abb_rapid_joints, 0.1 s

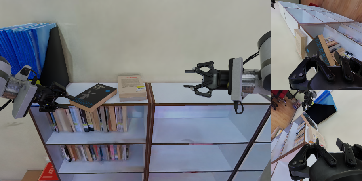R joints 39 -33 -63 -162 70 124 -16, 407 -221 456, 41 90 -16, 58 -13 80, 58. L joints -46 -28 67 -161 -56 145 46, 406 283 342, 37 -72 -59, -18 57 -81, 52. Camera -135 0 715, 87 -2 -50, -2 -100 1
T_ROB_R: MoveAbsJ [39.0,-32.6,-62.7,-162.0,70.0,123.7,-15.8], vmax, fine, tool0;
T_ROB_R: g_MoveTo 57.6;
T_ROB_L: MoveAbsJ [-46.1,-27.6,67.5,-161.3,-56.4,144.8,46.2], vmax, fine, tool0;
T_ROB_L: g_MoveTo 51.6;

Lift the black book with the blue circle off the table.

T_ROB_R: MoveAbsJ [48.9,-27.3,-70.3,-161.4,80.2,118.5,-13.9], vmax, fine, tool0;
T_ROB_L: MoveAbsJ [-57.0,-29.0,80.8,-160.1,-66.1,144.2,56.9], vmax, fine, tool0;
T_ROB_L: g_MoveTo 52.5;
